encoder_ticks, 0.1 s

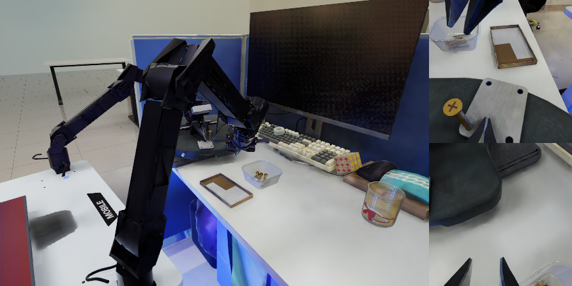R joints 14 108 71 -10 -29 -25, 457 -113 96, 46 60 -66, 77 -64 -5, 22. L joints -13 146 125 -69 63 91, 443 47 85, -21 -87 -44, -97 23 1, 0. Camera -101 -636 444, 60 69 -40, 75 -66 0
2207,3280,2861,1938,1720,1758,22,1895,3710,3470,1260,2766,3087,0

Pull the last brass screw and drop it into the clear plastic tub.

2243,3265,2846,1996,1689,1775,22,1895,3720,3465,1260,2684,3086,0
